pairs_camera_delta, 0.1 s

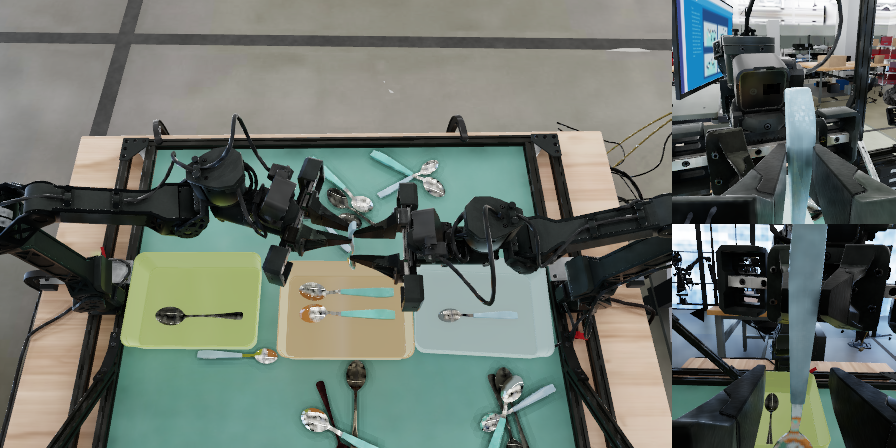R 34 33 764, -100 0 3, 1 -91 42, 33. L 13 15 731, 95 26 -15, -30 87 -39, 13. Camera 1016, -2 -42 -91

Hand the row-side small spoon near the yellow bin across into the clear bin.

R: position x=-3 y=+0 z=+0 rotation rx=+0.0 ry=+0.1 rz=+0.2 grip=+1 | L: position x=+0 y=+0 z=+0 grip=-13
